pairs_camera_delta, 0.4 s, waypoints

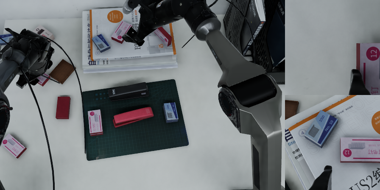R -21 -202 843, -57 3 82, 46 -82 35, 93. L -321 -62 895, -30 25 92, 52 -76 38, 36. Camera 854, 0 -38 -93

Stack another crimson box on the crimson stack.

R: grip=+1 | L: position x=+114 y=+79 z=-50 rotation rx=+0.0 ry=+11.9 rz=+26.4 grip=-7
